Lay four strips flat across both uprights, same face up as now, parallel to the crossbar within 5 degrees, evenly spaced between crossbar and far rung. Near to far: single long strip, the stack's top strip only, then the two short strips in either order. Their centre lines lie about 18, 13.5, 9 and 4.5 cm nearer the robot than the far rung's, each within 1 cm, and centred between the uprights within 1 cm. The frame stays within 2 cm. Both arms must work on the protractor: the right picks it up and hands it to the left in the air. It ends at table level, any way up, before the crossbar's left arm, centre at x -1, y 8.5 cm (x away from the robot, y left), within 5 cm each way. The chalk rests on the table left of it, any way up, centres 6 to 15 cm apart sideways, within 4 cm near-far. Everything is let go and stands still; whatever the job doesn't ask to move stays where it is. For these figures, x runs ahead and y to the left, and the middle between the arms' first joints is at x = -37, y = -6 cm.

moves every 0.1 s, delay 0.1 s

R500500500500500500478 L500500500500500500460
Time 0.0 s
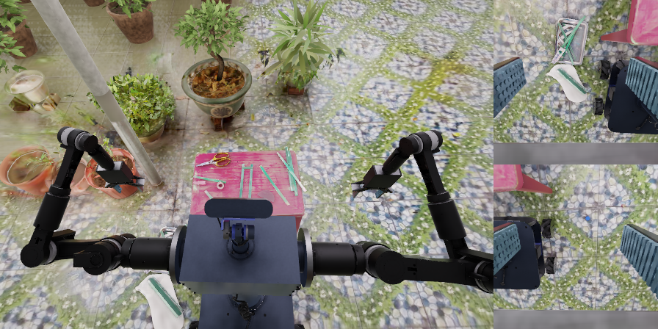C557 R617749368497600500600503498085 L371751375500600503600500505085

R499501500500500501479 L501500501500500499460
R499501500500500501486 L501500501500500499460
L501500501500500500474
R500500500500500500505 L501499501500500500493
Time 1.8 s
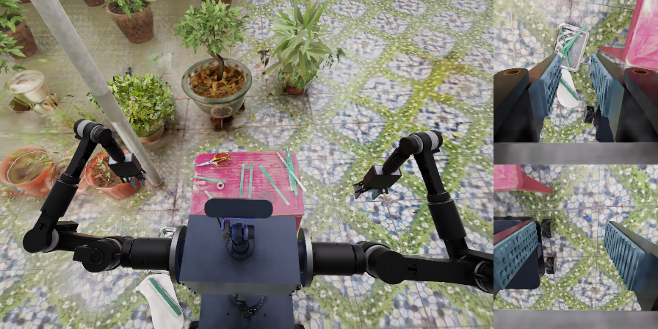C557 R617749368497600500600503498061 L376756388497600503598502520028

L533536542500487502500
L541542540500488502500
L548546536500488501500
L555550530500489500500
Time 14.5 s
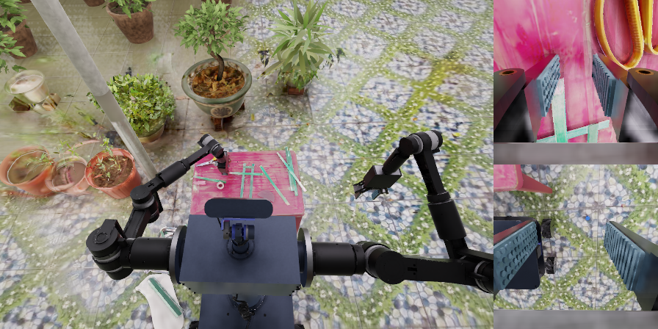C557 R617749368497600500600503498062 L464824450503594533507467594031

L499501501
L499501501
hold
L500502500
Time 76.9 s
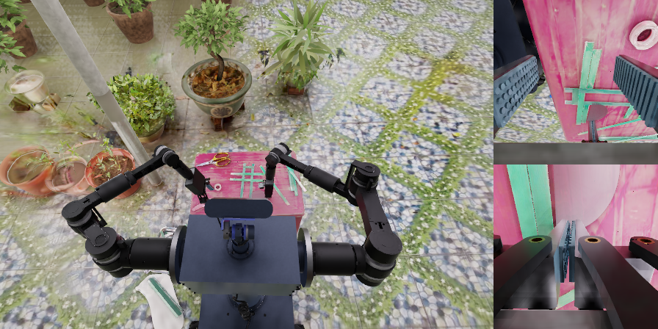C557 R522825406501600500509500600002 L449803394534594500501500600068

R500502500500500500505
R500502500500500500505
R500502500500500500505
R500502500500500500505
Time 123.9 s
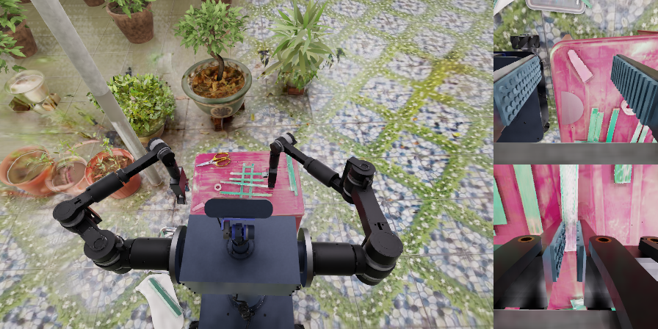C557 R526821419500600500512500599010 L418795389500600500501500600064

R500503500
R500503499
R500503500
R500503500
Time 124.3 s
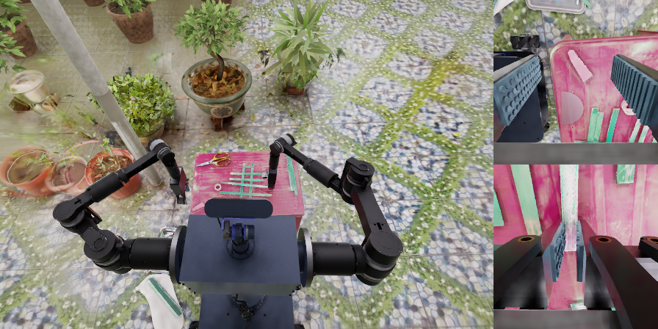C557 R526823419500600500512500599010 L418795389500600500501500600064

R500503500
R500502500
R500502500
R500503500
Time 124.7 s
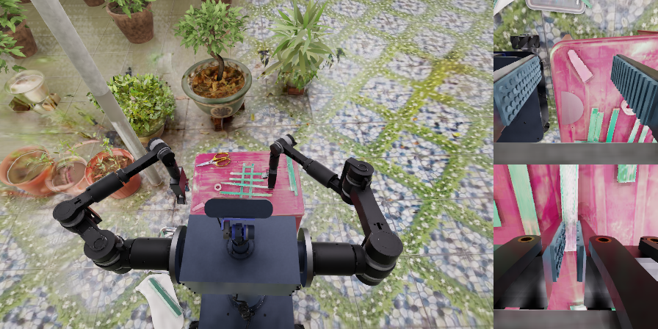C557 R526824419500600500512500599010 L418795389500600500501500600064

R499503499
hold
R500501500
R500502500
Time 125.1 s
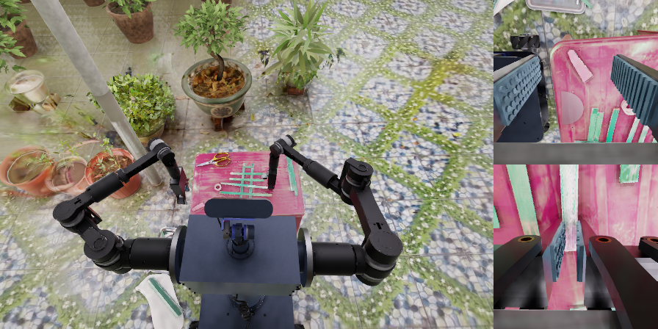C557 R526825419500600500512500599010 L418795389500600500501500600064

R500503500
R500503500
hold
hold
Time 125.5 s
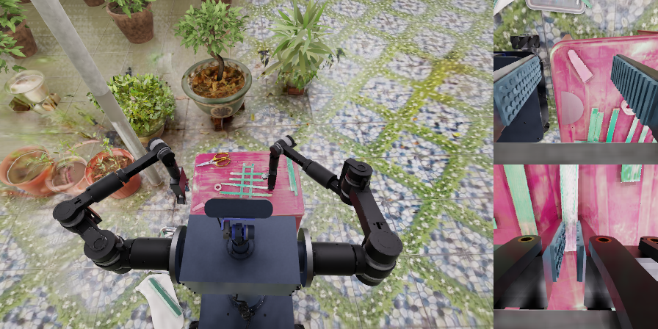C557 R526826419500600500512500599010 L418795389500600500501500600064

hold
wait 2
R500500500500500500516
R500500500500500500516
R500500500500500500512
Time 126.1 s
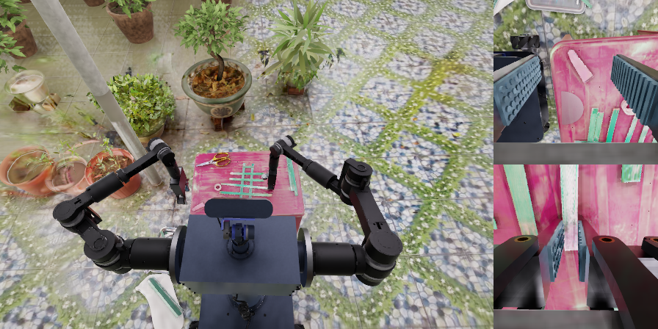C557 R526826419500600500512500599017 L418795389500600500501500600064

hold
hold
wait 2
R500493500
R500485500
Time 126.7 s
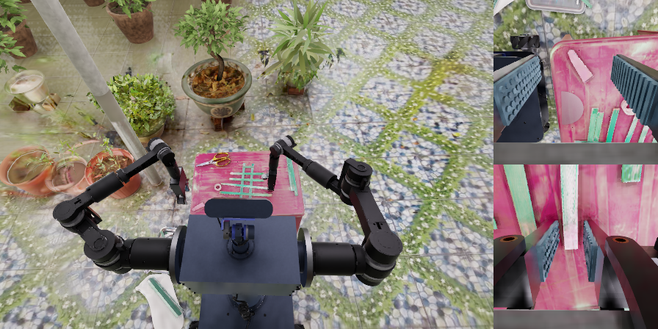C557 R526826419501600499511500599023 L418795389500600500501500600064

R511472488
R521462477
R527460475
R527460475
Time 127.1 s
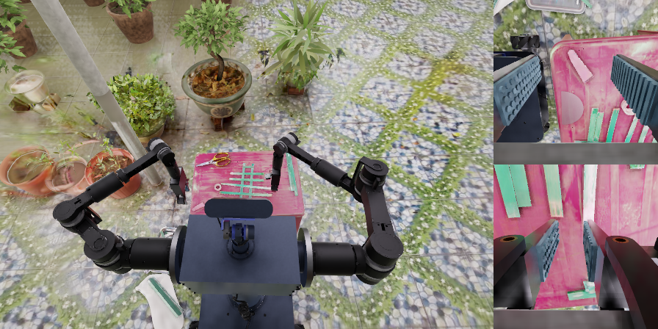C557 R532811410501600500511500599023 L418795389500600500501500600064

R528459474
R527459474
R515477486
R505494498
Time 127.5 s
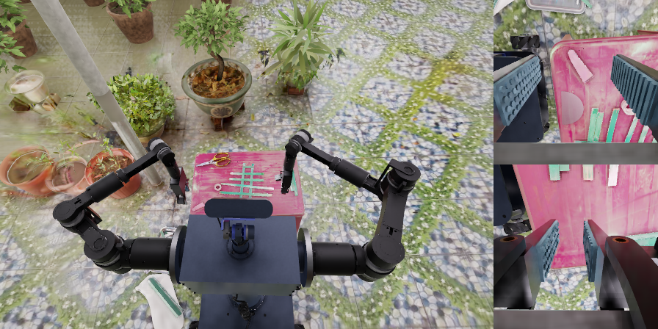C557 R542796401500600500511500599023 L418795389500600500501500600064

hold
hold
hold
hold
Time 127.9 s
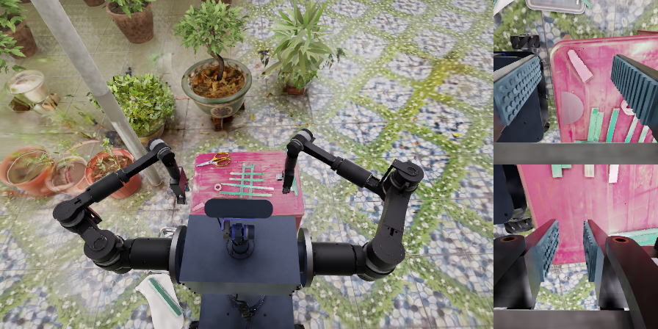C557 R542796401500600500511500599023 L418795389500600500501500600064

hold
hold
hold
hold
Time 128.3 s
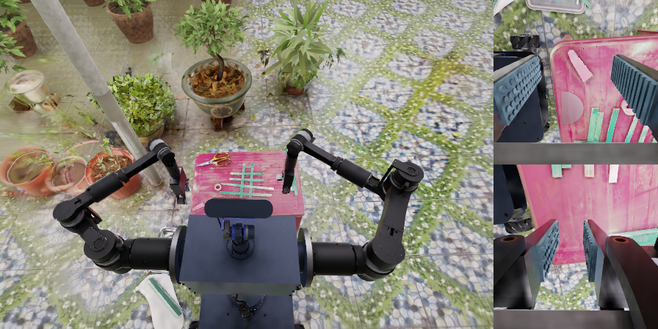C557 R542796401500600500511500599023 L418795389500600500501500600064

hold
hold
hold
hold
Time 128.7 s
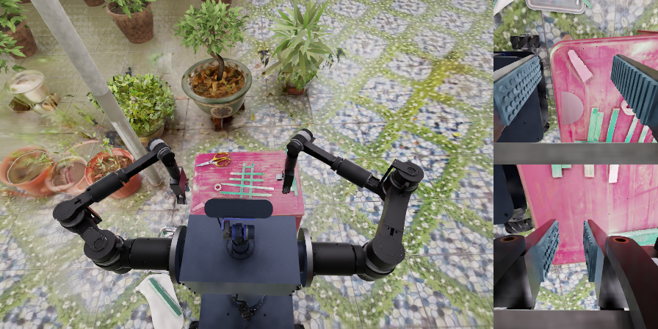C557 R542796401500600500511500599023 L418795389500600500501500600064

done
